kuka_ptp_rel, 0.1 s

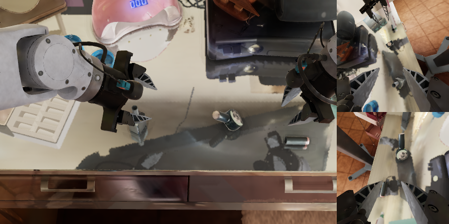R joints 5 -37 -24 -80 34 7 69, 432 -207 84, -9 38 -92, 99 17 -3, 43. L joints 142 48 -120 -108 -56 -3 -24, 421 69 141, 20 -59 -78, -91 18 -37, 54. Camera 0 4 870, 48 3 -88, 2 -100 -2

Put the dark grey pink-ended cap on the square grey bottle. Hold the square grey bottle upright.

R: PTP_REL {A1 2.25, A2 2.55, A3 -2.08, A4 -3.27, A5 -0.93, A6 3.36, A7 -1.43}
R: GRIP(42.2)
L: PTP_REL {A1 0.01, A2 -2.44, A3 -0.06, A4 -1.99, A5 -1.00, A6 2.46, A7 2.02}
L: GRIP(54.6)
